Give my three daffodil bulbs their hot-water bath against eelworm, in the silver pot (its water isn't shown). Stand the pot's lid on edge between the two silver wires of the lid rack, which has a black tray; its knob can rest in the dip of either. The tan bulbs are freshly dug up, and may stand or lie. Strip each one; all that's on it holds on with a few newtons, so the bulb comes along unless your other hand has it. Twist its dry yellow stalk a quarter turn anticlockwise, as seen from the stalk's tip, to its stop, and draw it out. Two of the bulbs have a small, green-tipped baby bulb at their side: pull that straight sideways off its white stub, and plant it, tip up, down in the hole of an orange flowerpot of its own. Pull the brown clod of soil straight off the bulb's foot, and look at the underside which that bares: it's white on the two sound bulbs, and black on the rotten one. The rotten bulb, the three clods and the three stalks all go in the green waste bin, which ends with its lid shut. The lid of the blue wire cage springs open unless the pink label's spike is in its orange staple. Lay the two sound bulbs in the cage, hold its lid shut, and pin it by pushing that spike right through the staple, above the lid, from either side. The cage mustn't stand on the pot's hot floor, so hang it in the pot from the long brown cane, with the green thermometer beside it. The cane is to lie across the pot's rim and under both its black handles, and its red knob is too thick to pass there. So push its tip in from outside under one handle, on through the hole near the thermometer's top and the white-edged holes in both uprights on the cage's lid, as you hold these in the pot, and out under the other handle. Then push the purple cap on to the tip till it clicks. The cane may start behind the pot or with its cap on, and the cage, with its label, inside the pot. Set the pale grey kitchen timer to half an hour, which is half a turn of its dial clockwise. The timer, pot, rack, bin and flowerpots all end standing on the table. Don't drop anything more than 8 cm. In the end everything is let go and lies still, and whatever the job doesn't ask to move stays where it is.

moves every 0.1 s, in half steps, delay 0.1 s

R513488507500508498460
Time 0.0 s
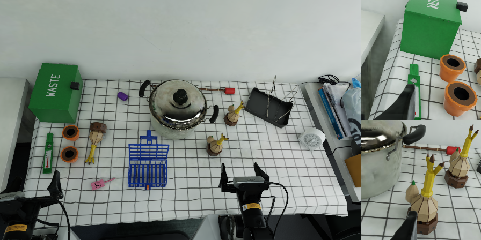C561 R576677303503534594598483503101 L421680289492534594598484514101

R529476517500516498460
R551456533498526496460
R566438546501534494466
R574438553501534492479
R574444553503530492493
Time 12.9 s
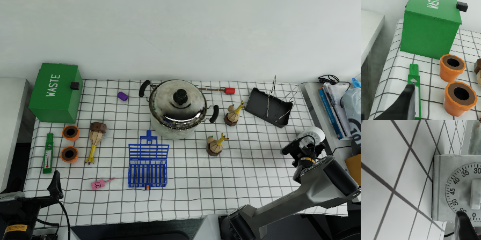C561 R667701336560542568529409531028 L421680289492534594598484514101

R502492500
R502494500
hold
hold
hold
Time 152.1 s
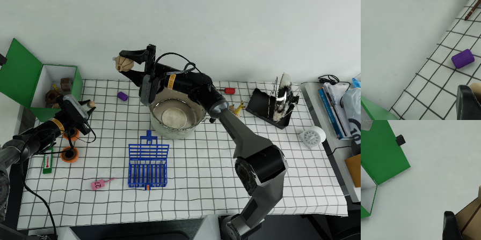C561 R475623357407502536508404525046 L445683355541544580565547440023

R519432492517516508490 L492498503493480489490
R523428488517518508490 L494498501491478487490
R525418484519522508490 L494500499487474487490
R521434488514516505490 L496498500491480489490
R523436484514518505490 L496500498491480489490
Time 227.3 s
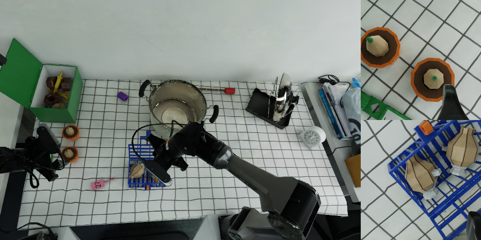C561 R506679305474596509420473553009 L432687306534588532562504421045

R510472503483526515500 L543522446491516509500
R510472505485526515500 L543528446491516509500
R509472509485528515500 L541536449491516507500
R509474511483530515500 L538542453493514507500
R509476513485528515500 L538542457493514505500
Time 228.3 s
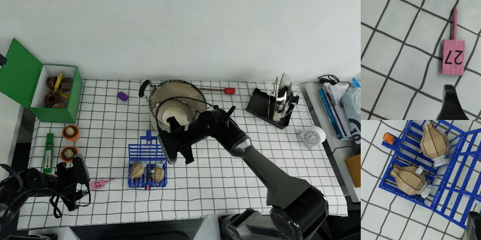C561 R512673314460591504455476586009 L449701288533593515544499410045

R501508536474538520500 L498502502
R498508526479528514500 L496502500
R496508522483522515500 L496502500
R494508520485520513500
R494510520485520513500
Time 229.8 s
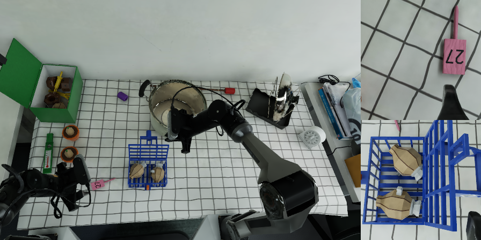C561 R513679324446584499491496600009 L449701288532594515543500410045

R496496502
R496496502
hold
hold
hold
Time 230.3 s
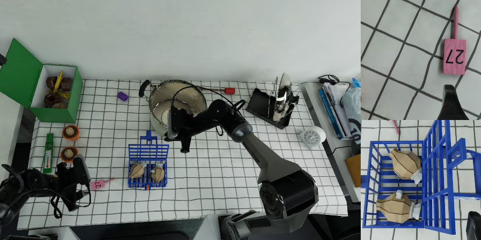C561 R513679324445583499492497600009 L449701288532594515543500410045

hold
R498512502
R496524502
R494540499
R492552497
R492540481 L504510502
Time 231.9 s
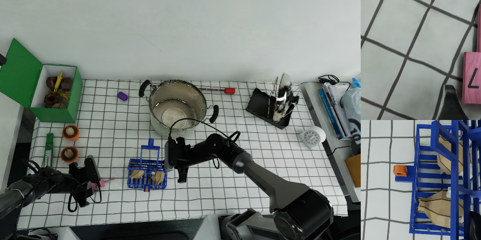C561 R513691303445584500494496600009 L453716292531594514543499410045

R500546460 L510510503502504498500
R500540472 L508504501
R500538478 L508502499
R499532484 L506500497
R499528488 L506500497
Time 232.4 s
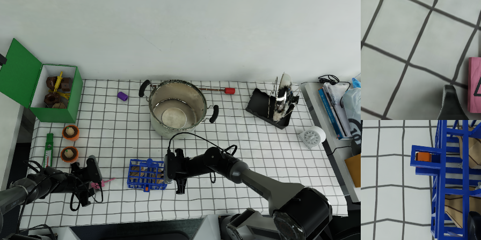C561 R513699298445583500494495600009 L453717293532594515542500409045

R501518490 L506500497500502498460
R503514490 L506498499500502498460
R505514488 L504500498500502498470
R505514488 L502500498498500500474
R505514488 L502500498498500500474
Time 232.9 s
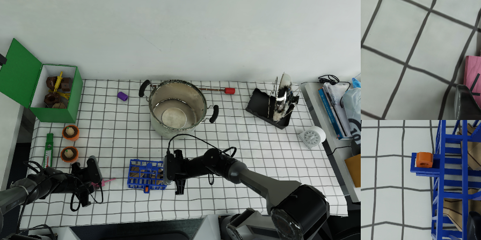C561 R512700297443582501494495600009 L454717293532594515541500409026

R505514488 L502500498500500500474
R505512488 L502490500
R505512490 L500480500
R505512490 L500470500
R505512490 L502462504
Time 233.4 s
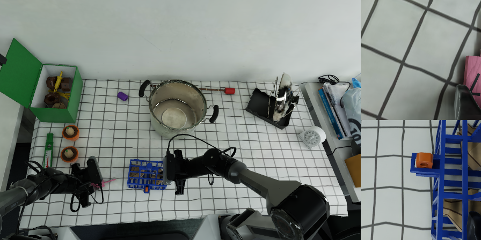C561 R512700298443582501493494600009 L454717292532594514542499409026

R505512490 L501462506
R505512490 L501466508
R505512490 L501474508
R505512490 L499476508
R505512490 L499474508
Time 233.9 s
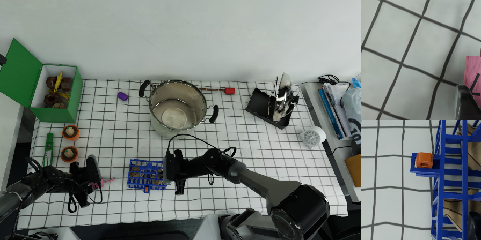C561 R512700298443582501493494600009 L454712292532594513541499409026

R505512490 L499472510
R505512490 L497472510
R505512490 L497478510
R505512490 L497484510
R505512490 L497488510
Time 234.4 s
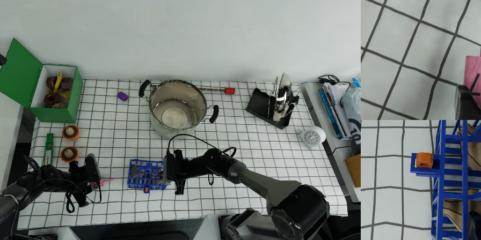C561 R512700298443582501493494600009 L454709291532594512540498408026

R505512490 L499488510
R505512488 L499488512
R505512490 L499490510
R505512490 L499492508
R505512488 L499494506
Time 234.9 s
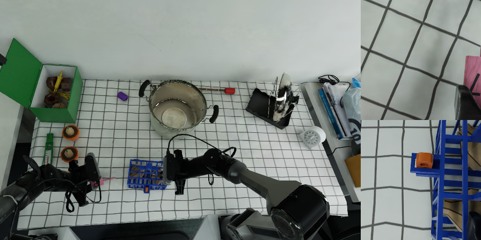C561 R512700298443582501493494600009 L454708292532594514540499409026

R505512490 L500496504
R505512490
R505512490
R505512490
R505512490
R505512490 L514484499502508500490
R505512490 L530468497504514500490
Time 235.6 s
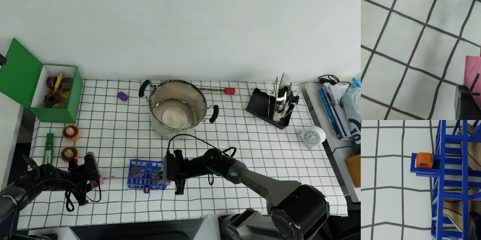C561 R512700297443582501493494600009 L454707293532593514541500409026

R505512490 L555452489504528500490
R505512490 L570444480502536498490
R505512490 L575454474496538498490
R505512490 L569466474494536499490
R505512490 L546482482494524501490
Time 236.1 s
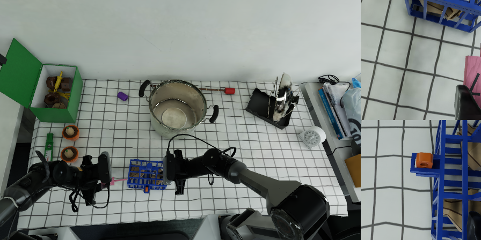C561 R512700297443582501493494600009 L466697291536593510521502402026

R505512490 L537496485494520501490
R505512490 L535504487494518501490
R505512490 L527506490496514502490
R505512490 L527510492496514502490
R505512490 L527514494498514504490
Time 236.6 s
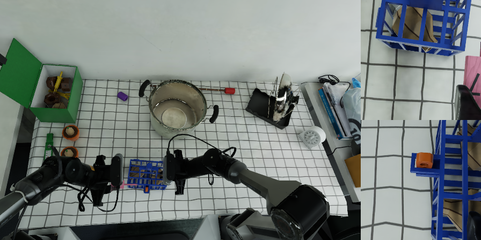C561 R512700297443582501493494600009 L474695290537593503509500400026

R505512490 L523516494498512504490
R505512490 L519518494500510504490
R505512490 L514518495500510504490
R505512490 L514520495502510504490
R505512490 L514518499502508504490
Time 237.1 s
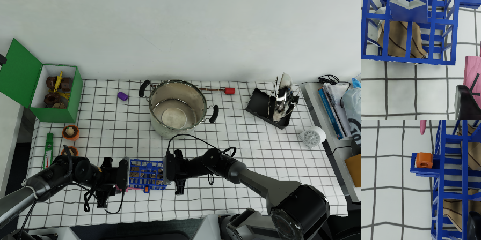C561 R512700298443582501493494600009 L478697288535594498502498400026

R505512490 L512518499504508504490
R505512490 L510518499504508504490
R505512490 L508514501504504504490
R505512490 L506510501
R505512490 L504508502
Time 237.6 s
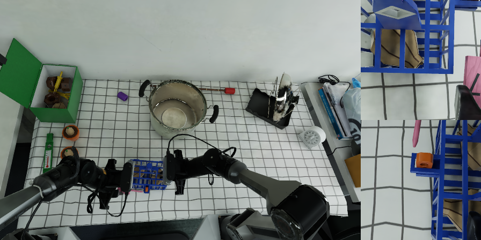C561 R512700298443582501493494600009 L479699287533594498497499400026

R505512490 L504508502
R505512488 L504508502
R505512490 L504508502
R505512490 L502506502
R505512488 L502504500
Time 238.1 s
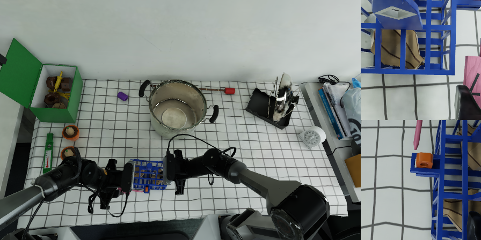C561 R512700298443582501493494600009 L479699287532595499497500400026

R505512490
R505512490
R505512488
R505512490
R505512490
R505512488 L498502500498498500490
R505512490 L496502500498496502490
R505512490 L496502500498494502490
R505512490 L496504502498492502490
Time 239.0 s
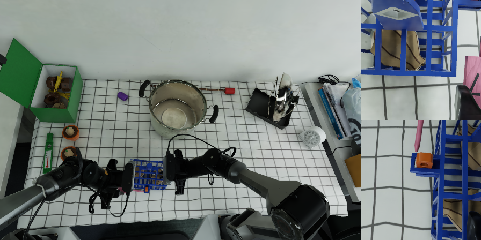C561 R512700298443582501493494600009 L479700288532595499498499400026

R505512490 L496502500498494502490
R505512490
R505512490
R505512490
R505512490
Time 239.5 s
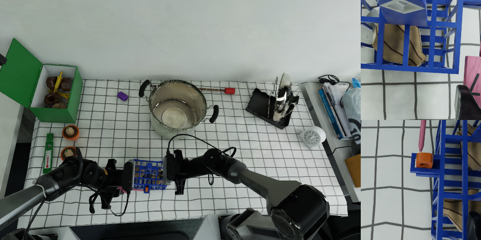C561 R512700298443582501493494600009 L479700288531595499501499400026

R505512490
R505512490
R505512490
R505512490
R505512490
R507512491
R505512490
R505512490
R507512491 L504500500
R505512490 L506500501
R505512490 L512500499500500498490
R507512491 L516500501
R505512490 L522500502500498496490
R505512490 L528498504
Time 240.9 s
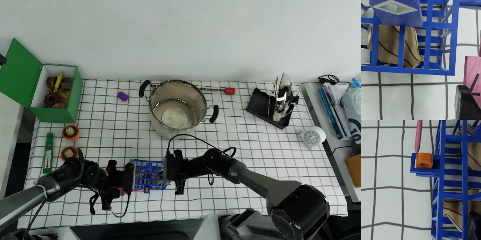C561 R512700298443582501494494600009 L479701287530595498501498400026

R507512491 L538496505
R507512491 L543494508503498494490
R507512491 L535490511503498494490
R507512491 L531490513503496494490
R507512491 L529490513503496494490
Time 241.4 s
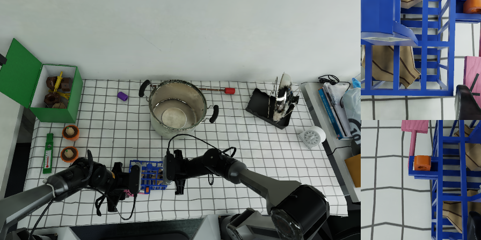C561 R512700298443582501494494600009 L484702285530595496500496400025

R507512491 L531490513505496494490
R507512491 L529488513505498494490
R507512491 L531488515505498494490
R505512490 L531488515505498494490
R505512490 L525488514505498494490
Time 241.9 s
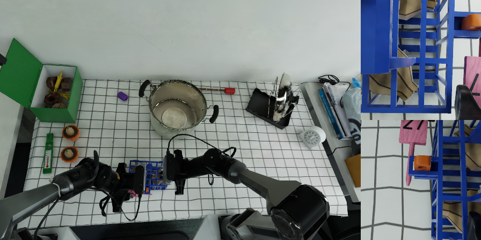C561 R512700298443582501494494600009 L487702285530595496501495400025

R507512491 L521488516507498495490
R507512491 L517488516507498495490
R505512490 L515488515507498495490
R505512490 L515488517505498494490
R507512491 L515488517505498494490
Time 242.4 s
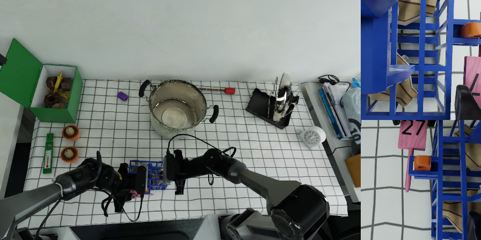C561 R512700298443582501494494600009 L488702285530595496501496400025

R505512490 L513488515504498496490
R505512490 L511488513504498496490
R507512491 L509488511504498496490
R505512490 L509490511504498496490
R505512490 L509490511504496496490
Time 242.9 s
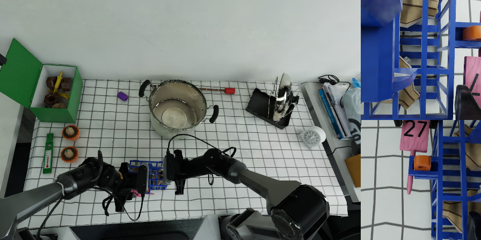C561 R512700298443582501494494600009 L489702285530595496500496400025

R507512491 L507492511504496496490
R507512491 L507492509
R505512488 L505494508
R507512491 L505494508
R507512491 L505494508
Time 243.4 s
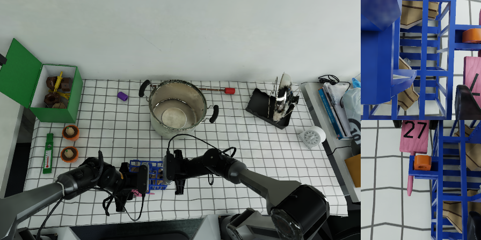C561 R512700298443582501494494600009 L489702285530595496501496400025

R507512489 L503494508
R507512491 L503496506
R507512489 L502496504
R507512489496496498500 L502496504
R507512489496496498500
R507512489496496496500
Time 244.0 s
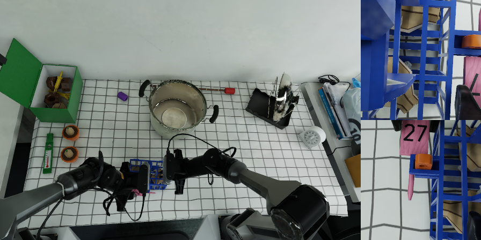C561 R512700298443582502494494600009 L490701286531595497501497400025

R507514487494498495500
R507514487494498495500
R507512487494498495500 L490500501
R507512487494498495500 L480500500
R507514487494498495500 L464502499
R510516483494498495500 L452506496
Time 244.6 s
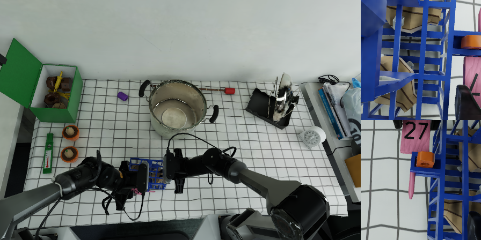C561 R511699299443582503494492600009 L488700288533595500501500400025

R510516481492496495500 L459510488494500501490
R508516483492496495500 L460514480490502503490
R510516483492496495500 L460518472488504505490
R510516483494496495500 L461518468487504507490
R512516483494496495500 L463518465485506507490
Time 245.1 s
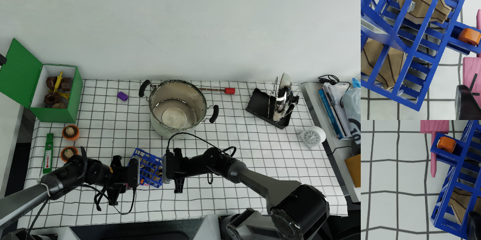C561 R511699299442582503494493600009 L483698292535593505504504400025

R512516483494496495500 L465516465485506509490
R512516483494498495500 L469514465483508509490
R512516483494498495500 L475510464483508509490
R512518483493498493500 L479510464483508509490
R514518481493496493500 L481510466483508509490
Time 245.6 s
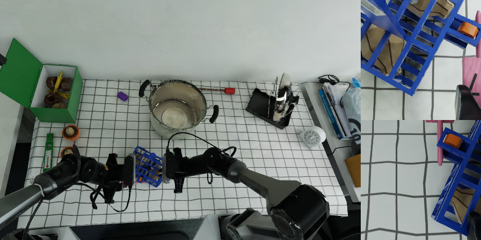C561 R511699299442581503495492600009 L481697293535593505505504400025

R514518481493496493500 L483512466485508509490
R514520481495496493500 L483514464485508509490
R514520481495496493500 L483514464485508509490
R514520481495496493500 L483514464485508507490
R516520481493496493500 L483516464485506507490
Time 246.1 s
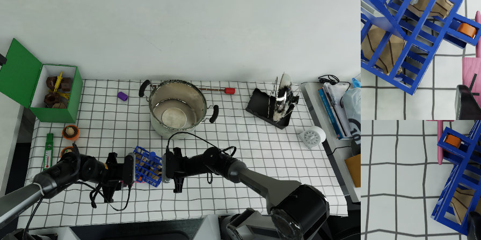C561 R510699299442581503495492600009 L481696293535594505504504400025

R516520481493496493500 L485516465485506507490
R514520481493496493500 L487516465485506507490
R514520479495496493500 L489516469487506507490
R514520479495496493500 L490514477492504505490
R509510489 L493512485494504503490
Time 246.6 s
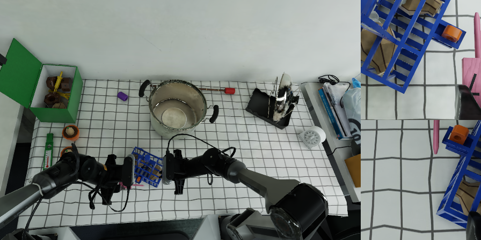C561 R511700298443582501494494600009 L480696290534594501503500400025

R507508493 L493512489496502504490
R507508493 L495510492
R507508493 L497508494
R507508493 L498506498
R507508493 L498504500
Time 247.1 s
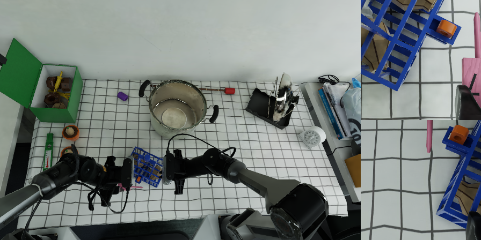C561 R511700298443582501494494600009 L479697289533594500502499400025

R507508491
R507508493
R507508493
R507508493
R507508493
R507508491
R507508493
R507508493 L492502501498502496490
R507508493 L484502505497504492490
R507508493 L473504506495508486490
R507508493 L469502505494510481490
R507508491 L469502505496510480490
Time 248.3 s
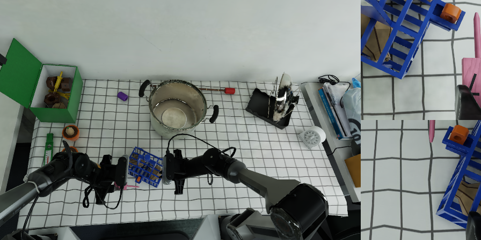C561 R511700298443582501494494600009 L475698290536593497500497400025

R507508491 L474500504496508480490
R507508493 L482498502496508482490
R507508493 L488498503495506486490
R507508493 L495498506497508490490
R507508493 L499496510497508492490
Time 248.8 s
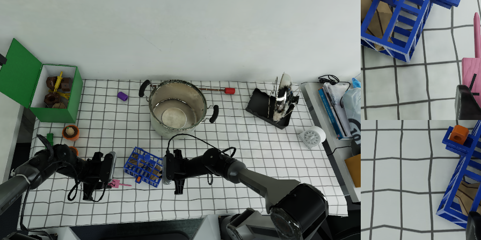C561 R511700298443582501494494600009 L470699292545589493493495400025

R507508493 L503494514499510494490
R507508493 L506492521500510496490
R507508493 L508492525500512496490
R507508491 L506492529500514496490
R507508493 L505494531500518498490
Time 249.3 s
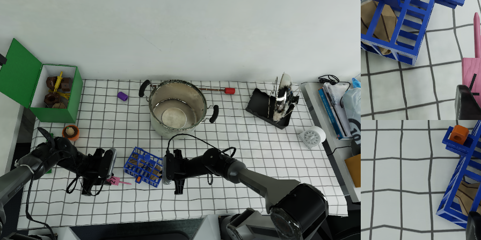C561 R511700298443582501494494600009 L470700296546588488486494401025

R507508493 L504494528500518498490
R507508493 L504494522500514498490
R507508493 L504494518500512498490
R507508493 L509494517500512498490
R507508493 L509494515500512498490
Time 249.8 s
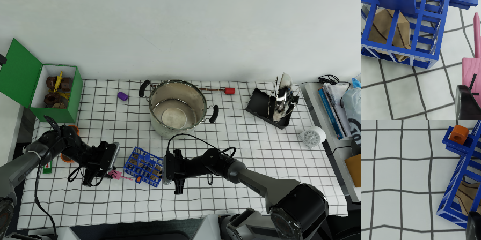C561 R511700298443582501494494600009 L471700301545588484476494403025

R507508491 L511494509500510498490
R507508491 L514494503500508498490
R507508493 L514494499
R507508493 L514494499
R507508493 L512494499
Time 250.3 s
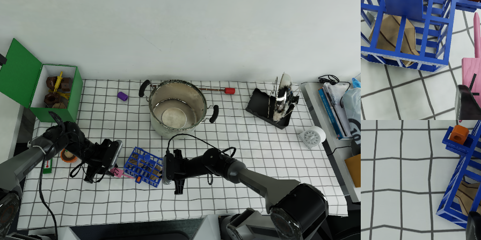C561 R511700298443582501494494600009 L472700302545588482473494404025

R507508493 L508494501
R507508493 L508494501
R507508493 L506494501
R507508493 L506494501
R507508493 L506494501
R507508493 L504496500
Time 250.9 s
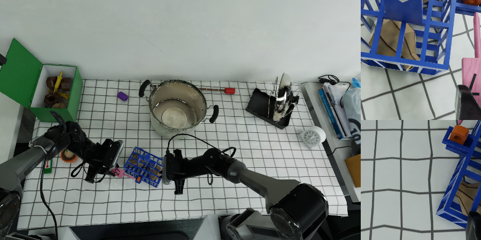C561 R511700298443582501494494600009 L473700302545588482472495404025

R507508491
R507508491
R507508493
R507508493
R507508493
R507508493
R507508493 L502498500
R507508493 L504498502
R507508491 L506498503
R507508491 L506498503
